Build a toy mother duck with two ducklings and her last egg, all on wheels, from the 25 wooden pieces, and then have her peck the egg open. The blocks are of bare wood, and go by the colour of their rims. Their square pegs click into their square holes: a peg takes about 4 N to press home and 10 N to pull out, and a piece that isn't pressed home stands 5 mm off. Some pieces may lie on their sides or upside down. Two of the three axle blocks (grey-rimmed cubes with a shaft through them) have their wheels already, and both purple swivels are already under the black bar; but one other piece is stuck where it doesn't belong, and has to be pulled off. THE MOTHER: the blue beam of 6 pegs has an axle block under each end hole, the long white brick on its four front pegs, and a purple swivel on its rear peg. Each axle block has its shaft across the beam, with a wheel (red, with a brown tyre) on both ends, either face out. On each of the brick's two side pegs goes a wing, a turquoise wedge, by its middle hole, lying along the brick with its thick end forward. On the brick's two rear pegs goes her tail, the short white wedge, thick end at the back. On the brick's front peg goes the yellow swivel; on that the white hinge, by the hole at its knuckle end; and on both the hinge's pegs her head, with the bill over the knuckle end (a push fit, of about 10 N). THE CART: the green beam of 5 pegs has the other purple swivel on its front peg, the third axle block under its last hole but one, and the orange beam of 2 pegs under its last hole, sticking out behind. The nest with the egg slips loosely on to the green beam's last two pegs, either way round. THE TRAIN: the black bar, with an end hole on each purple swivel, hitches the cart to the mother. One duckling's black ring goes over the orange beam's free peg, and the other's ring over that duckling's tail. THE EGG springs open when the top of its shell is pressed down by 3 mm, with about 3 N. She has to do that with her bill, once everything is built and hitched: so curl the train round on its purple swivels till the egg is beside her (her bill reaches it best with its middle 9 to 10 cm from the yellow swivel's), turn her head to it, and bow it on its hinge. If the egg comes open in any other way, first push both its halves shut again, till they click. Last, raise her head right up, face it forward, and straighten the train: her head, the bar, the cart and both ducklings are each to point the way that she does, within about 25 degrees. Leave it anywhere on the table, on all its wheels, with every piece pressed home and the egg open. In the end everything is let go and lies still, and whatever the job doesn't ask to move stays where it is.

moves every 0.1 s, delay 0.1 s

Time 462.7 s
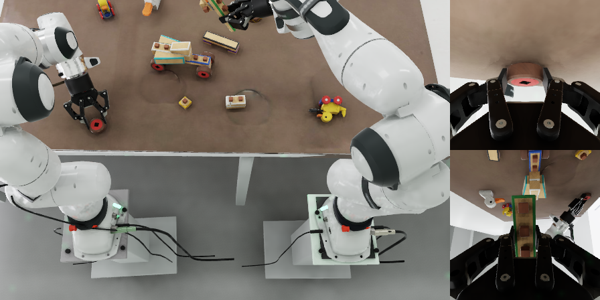C569 R499724439422559521474501403032e584658315 L398789382525571434594500535051e393661338

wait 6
R500502499498500500490 L499496500
R500503498497501499490 L499493500
R499506495491503499490 L499482500
R499509493487504499490 L499472500
R499513489481505499490 L505460502500499499490
R500517486477505498490 L510452505501498498490
R500519486476504497490 L520452511502497496490
R501519488477504497490 L528456515504495495490
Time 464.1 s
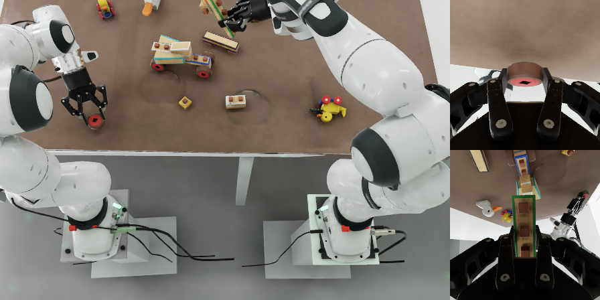C569 R499727436423562517467484407032e584658315 L400780383526572436594497535051e393660332

R501517491480503498490 L528465515503495495490
R501516493481502498490 L532469516503495495490
R501515493482502498490 L534471517503494494490
R502515494481502498490 L537472519503494493490
R502514494481502498490 L538471520503494493490
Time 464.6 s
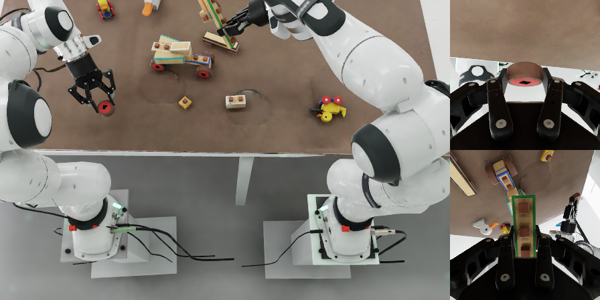C569 R498732431424565508461464415032e585658317 L411769389535574443591486538051e394659324

R502514494481502498490 L538470520503494493490
R501513495481502498490 L537470521503494493490
R501512495481502499490 L537470521504494493490
R501511495481502499490 L538470521504494493490
R501511495481502499490 L538471521504493494490
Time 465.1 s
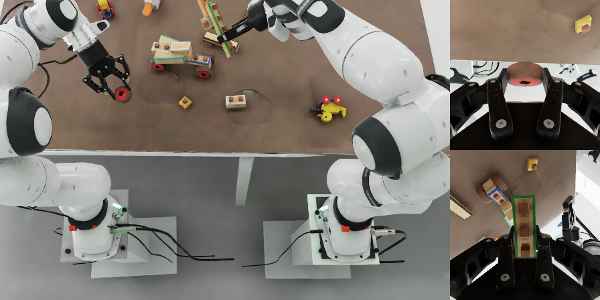C569 R498736427424565499456448427032e585658320 L426760396547574451587473542051e395659322

R501510496482501498490 L538472523505493494490
R501509497483501498490 L538473524505493494490
R501507498484501499490 L538474524505493493490
R501505499487500499490 L538474524505493493490
R501504500490499499490 L538474524505493493490
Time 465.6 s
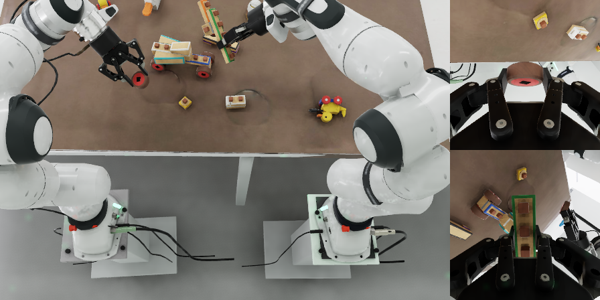C569 R498740425424564491452435440032e586658324 L440751403557572460581461544051e396659319

R501503501491498499490 L538474524505493493490
R502501502493498499490 L538473524505493493490
R502500503495497499490 L539473524505493493490
R502499504496497499490 L538473524505493493490
R502499503496497499490 L538473524505493493490
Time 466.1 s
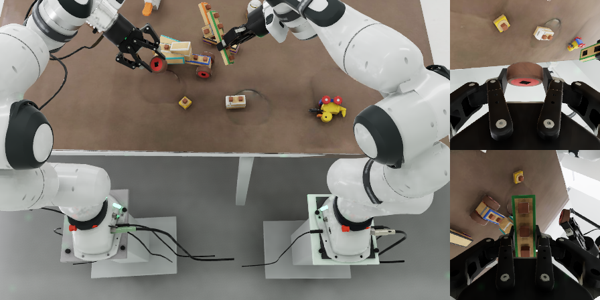C569 R498741424423563489452432445032e587658325 L455742411566569471573449545051e396659318

R502499503497497499490 L539473525505493493490
R501500504497497499490 L538473524505494492490
R500500504 L539474525505494492490
R499501502 L539474525505494492490
R498501500 L538476525504494492490
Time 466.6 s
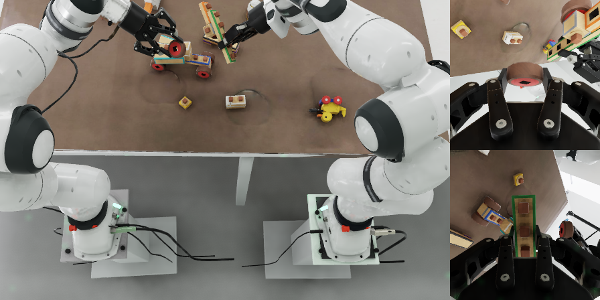C569 R499741425424564485452431446032e587658328 L469733418575564482564437544051e397659317

R498501498 L535481524503495493490
R499500497 L531487524502496494490
R500499497 L526492523501496495490
R501499499 L522496522500497496490
R502499499 L519501522499498497490
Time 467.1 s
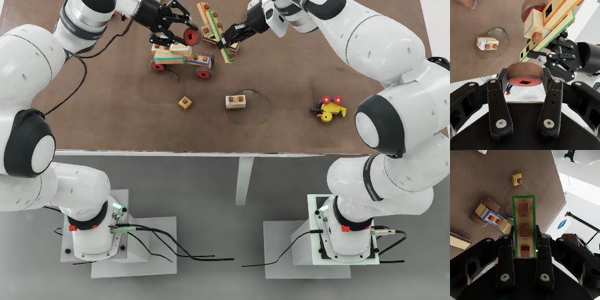C569 R498741425424563483453430446032e588658330 L480727423580559490557430543051e398659317

R503500500 L516504521499499497490
R503500499 L515506521498500497490
R502500499 L514506520498500497490
R502500499 L513506519
R502500498 L513507519
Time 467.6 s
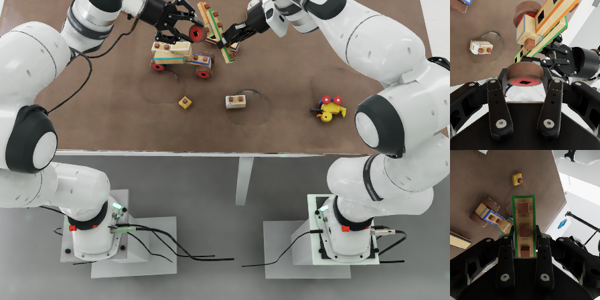C569 R498741425424563484453430446032e588658330 L483728426581558492556429544051e399659320

R502500498 L512507518
R502501498 L511506516
R502502498 L509504515
R501503499 L508503514
R501502499 L507502513
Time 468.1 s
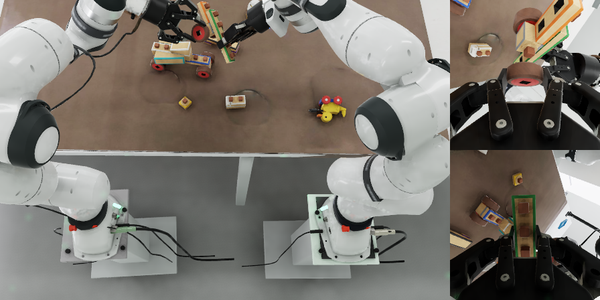C569 R498740425425564484453431446032e587658329 L485729428581558492555430544051e399659322

L507502512
L507502512
L506503511
L505503509
L503502505
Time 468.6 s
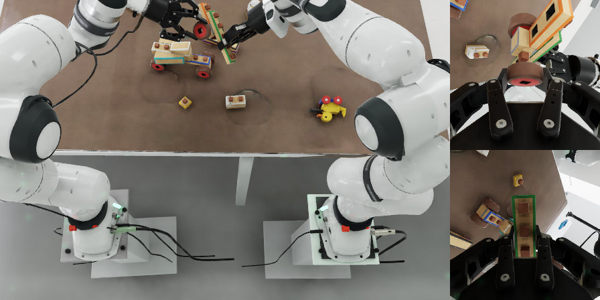C569 R498741424425564484452431446032e587658329 L486729430582557491554429544051e399659325

hold
L500498498
L499497497
L498497496
L498498496
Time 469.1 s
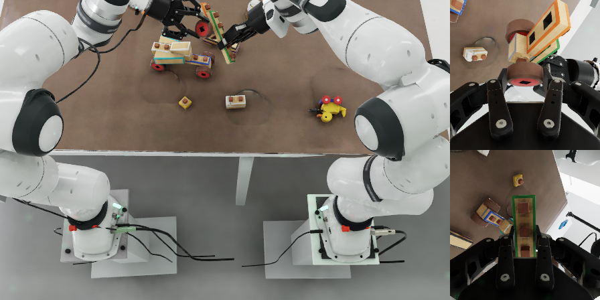C569 R499741424425564484452431446032e587658329 L487730432582557491554429544051e400659328

L498498496
L497499496
L497499495499498500490
L497500495499497499490
L497501494498496499490
L496502494498496499490
L495503494498496499490
L495503496498496500490
L495503497499496500490
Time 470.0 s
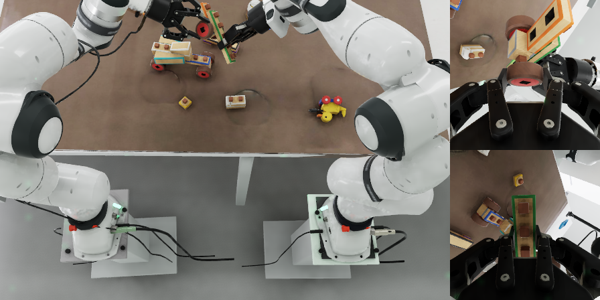C569 R499741425425564484452431446032e587658329 L488730431583554491552428547051e400659327

L495502498499497501490
L495502499
L495502499
L495502499
L496501498
L497500498
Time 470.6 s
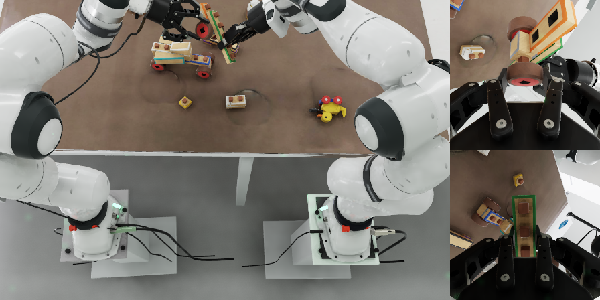C569 R499741425425564484452431446032e587658329 L487731431584554492551428548051e400659326

L497500499
L498500499
hold
hold
hold
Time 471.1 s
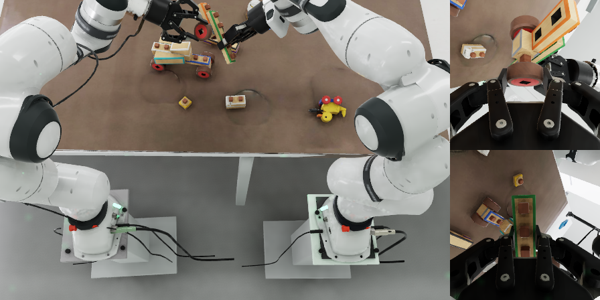C569 R498741425425564484452431446032e587658329 L486731430583555493551429549051e399659325

hold
L501502502500500499490
L502503504
L502503504
L503502504
L503502504
L503502504
L503503504
L503503504
L503503504
L503503504
L503504504
L503503504
L503502504
L503501503
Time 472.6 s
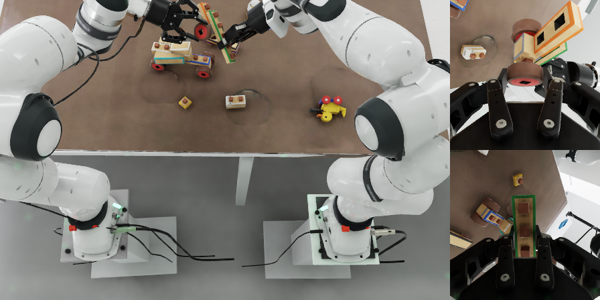C569 R498741425425564484453431446032e587658329 L486732431584554493550429550051e400659326

L504499503
L503499503
L504501503
L504502502
R498499497 L504504503
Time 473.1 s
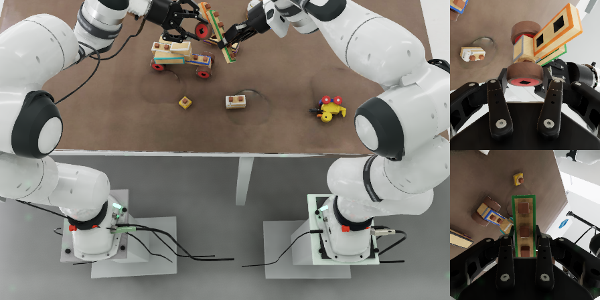C569 R499741425425564485452431446032e587658329 L487732432584554493550429549051e400659327

R496497496500499501490 L504506504
R494496494 L504508505500499500490
R492494492500497502490 L505509506
R490492491500497502490 L505510507
R488490489500496502490 L505512508
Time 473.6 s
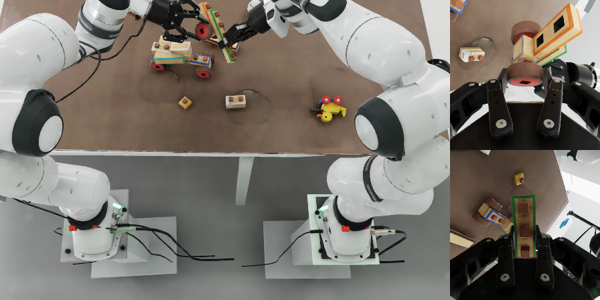C569 R499741425425564485452431446032e587658329 L487733432584553493549428549051e400659328

R486488487500495503490 L505513509500499502490
R484486486500495503490 L505515510
R484486486499495503490 L505515510
R484486486499495503490 L505515509500498502490
R484486485499495503490 L504515509500498503490
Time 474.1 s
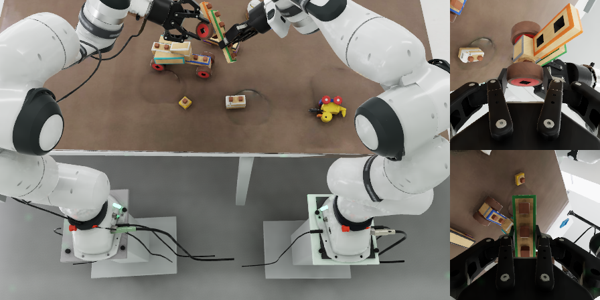C569 R499741425425564486452431446032e588658329 L487733433585553493549428549051e400659328

R484486485499495503490 L504515509500498503490
R484486485499495503490 L504514509500498503490
R484486485499495503490 L504514509500498503490
R484486485499495503490 L504514508
R484486485499495503490 L504514508
R484486485499495503490 L504514508
R484486485499495503490 L504514508
R486489487499496502490 L502510505500499502490
R488491489500496502490 L501506503
R490492491500497502490 L500503501
R491493492500497501490 L499501499500500501490
R493495493 L498499498
R494496495500498501490 L497496496
R495497496500499501490 L496494495
R496498497 L495492494500500500490
R496498497 L495492494
R496499496 L495493493
R496499496 L495493493
R496499496 L495493493
R497499496 L495493493
R497499496 L495493493
R497499496 L495494493
R499499497 L496496493
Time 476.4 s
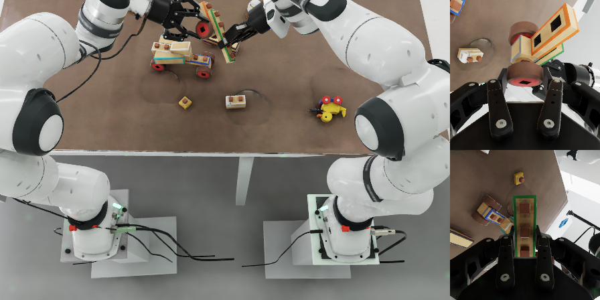C569 R498741425424563485453431446032e587658329 L487732433585553494549427549051e400659328

R501500499 L496499494
R503500501 L497501494
R504500501 L497502495
R504500501 L498501497
R504500501
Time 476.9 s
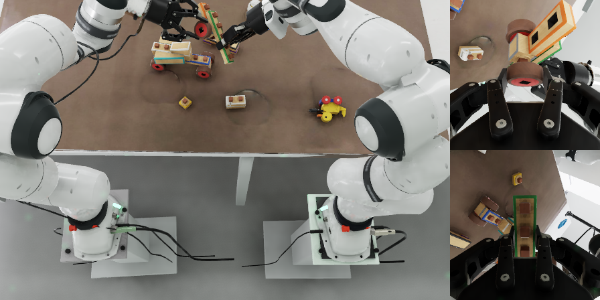C569 R497741424424563485453431445032e587658328 L486731432585553494549427549051e400659326

R503500501
R503500501
hold
hold
hold
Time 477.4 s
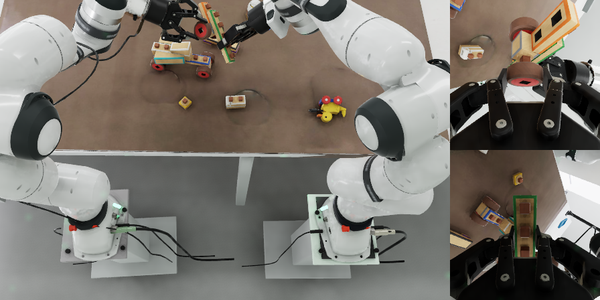C569 R498741425424563485453430446032e587658329 L486731431585553494549428549051e399659326

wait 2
L501501500499501501490
L502502501498502501490
L502502501498502501490
L502502503
L502502505
L502502505
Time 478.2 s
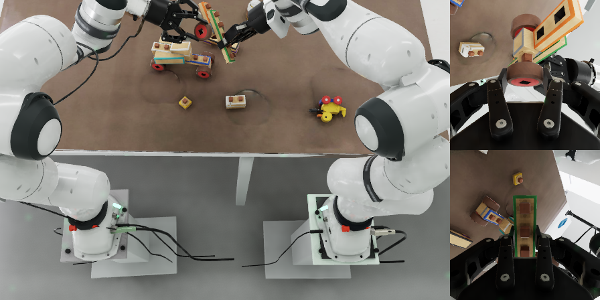C569 R498741425424563485453430446032e587658328 L486731430585553492549429550051e399659326

L502503506
L502503506
L502503506
L502503505
L502503505
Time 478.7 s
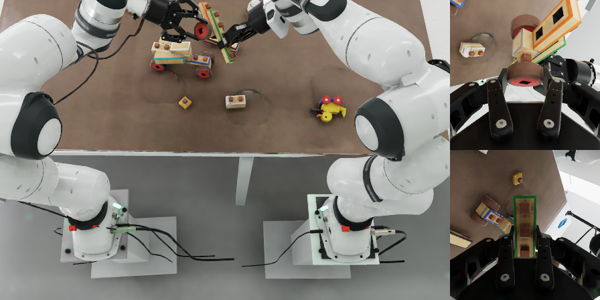C569 R498741425424563485453430446032e587658328 L486731431584553492550429550051e400659326

L502503503
L501502502
hold
hold
L500499498
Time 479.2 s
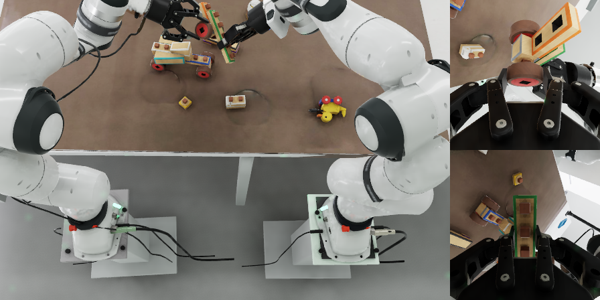C569 R498741425424563485453430446032e587658328 L487732432584553491550429550051e400659329

L500499498
L500499498
L499499498
L499499498
L500499498
L499499498
L499499498
L499499498
L499499498
L499499498
L499499498
L499499498
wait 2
L499501499
L499502499
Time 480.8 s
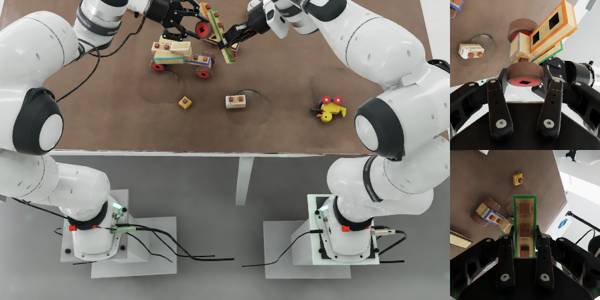C569 R498741425424563485453431445032e587658328 L487731432584553491550429550051e400659328

L500502499
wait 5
L500501500
hold
hold
L501501501
hold
hold
L501501502
L501501502
L501501502
L501502502
L502502502
L502502503
L502502503
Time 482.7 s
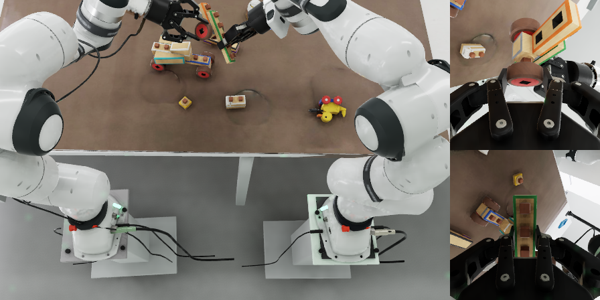C569 R498741425424563485453431446032e587658328 L487732431584553491550429550051e400659328

L502502503
L502503504
L503504504
L503504505
L503504505
L503503505
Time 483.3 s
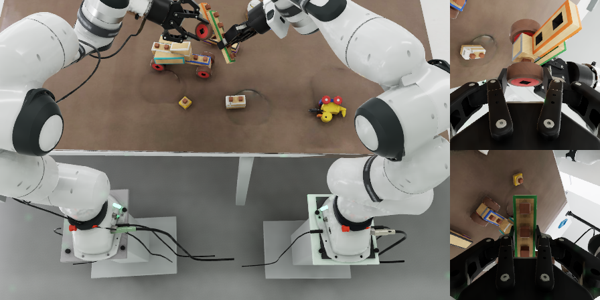C569 R498741425424563485453431446032e587658328 L487732432584554491550429550051e400659328

L503503505
L503503505
L503503504
L503502504
L503501504
R498499500 L503500504
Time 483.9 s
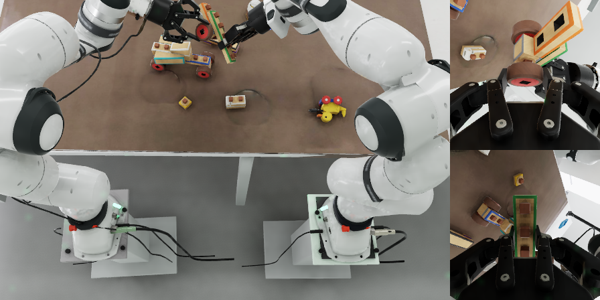C569 R499741425424564485452431446032e587658328 L487733432584554491551429550051e400659329

R498499499 L502500504
R497499498 L502500503
R497499498 L502500502
R497499497
R497498497
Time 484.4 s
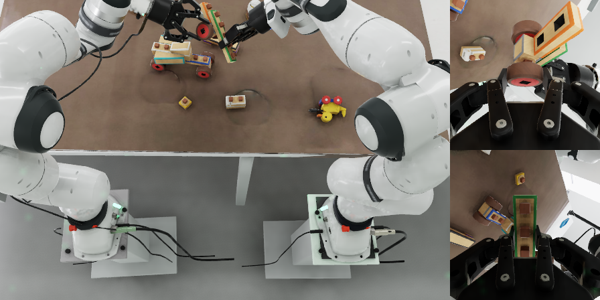C569 R499741425424564486452431446032e587658328 L487733433584554491550429550051e400659329

R497498497
R497498497 L499498499
R497498497 L497496497
R497498497 L496495495
R497498497 L494494493
R497498497 L494494493
R497498497 L494494493
R497498497 L494494493
R497498497 L494494493
R497498497 L494494493
R497498497 L494494493
R497498497 L494494493
R497498497 L494494493
R497498497 L494494493
R497498497 L494494493
R497498497 L494494493
R497498497 L494494493
R497498497 L491489489
R497498497 L488485486
R497498497 L488485486
R498498498 L489486486
R500498501 L490489486
R502498503 L491491486
R503499504 L492492487
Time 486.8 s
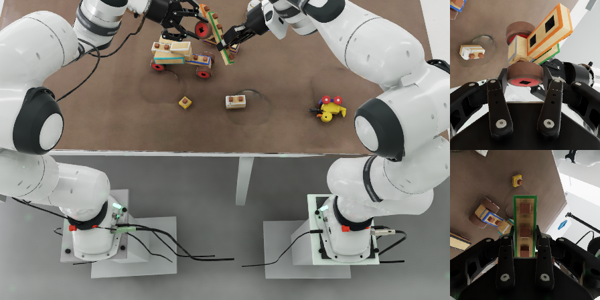C569 R498741423425564484453431445032e587658328 L486731432584553491550429549051e400659328

R504500505 L493493489
R504500505 L495495492
R504501505 L498497495
R503501504
R502501503
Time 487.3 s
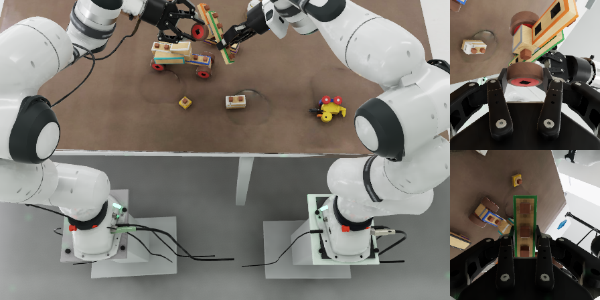C569 R498741424424563484453431445032e587658328 L484729429584553492550429549051e399659324

R501501502 L501502502
L501502502
L501502502
L501502502
L501501503
L501501503
L501501503
L501501502
L501501503
L501501503
L501501502
L501501502
L501500502
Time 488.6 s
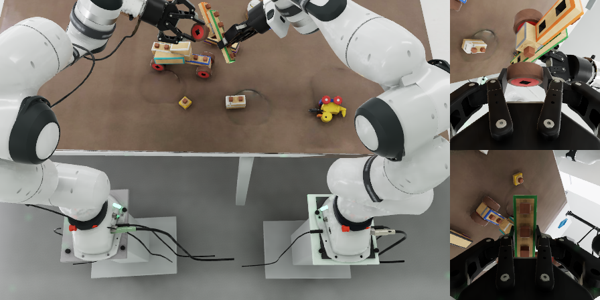C569 R498741425424563485453431445032e587658328 L484729429584553491550429550051e399659324

hold
hold
hold
hold
hold
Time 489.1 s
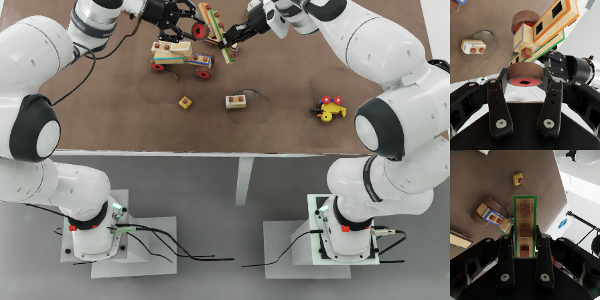C569 R499741425424563485453431446032e587658328 L484729429584553491550429550051e399659325

L501502501500501501490
L503503502
L505504504501500501490
L506505506
L507506507
L507506508501500502490
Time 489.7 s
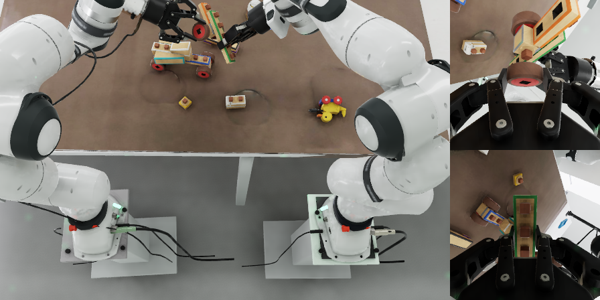C569 R498741425424563485453431445032e587658328 L485730430584553490551429550051e399659326

L506506508
L504505507
L503504506
L503503505
L502502505
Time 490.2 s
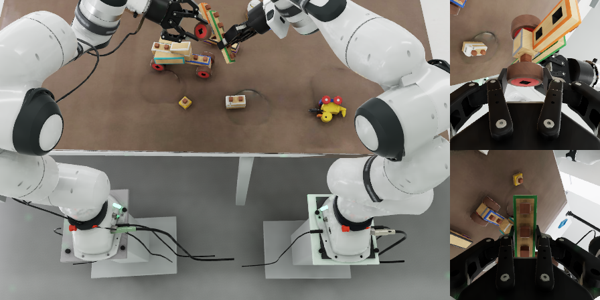C569 R498741425424563485453431445032e587658328 L486731431583554489552430549051e400659328

L502502504
L502502503
L502502502
L501501501
hold
